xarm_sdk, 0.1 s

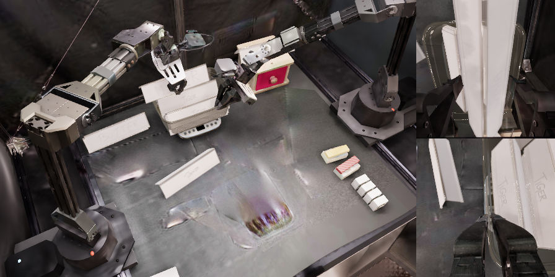R 197 -8 117, 3 71 -71, 100 -5 -1, 3. L 288 94 184, 11 -18 -98, 99 -3 11, 62. Camera -388 331 928, 50 -26 -82, -46 -89 0
right.set_servo_cartesian([196.9, -8.4, 116.9, -179.4, -45.0, 87.0])
right.set_gripper_position(38)
left.set_servo_cartesian([288.5, 94.2, 184.5, 173.4, 10.3, 87.3])
left.set_gripper_position(816)

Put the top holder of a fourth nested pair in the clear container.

right.set_servo_cartesian([196.9, -8.4, 117.0, -179.5, -45.0, 87.0])
right.set_gripper_position(0)
left.set_servo_cartesian([298.4, 59.8, 162.9, 173.0, 10.2, 86.1])
left.set_gripper_position(266)
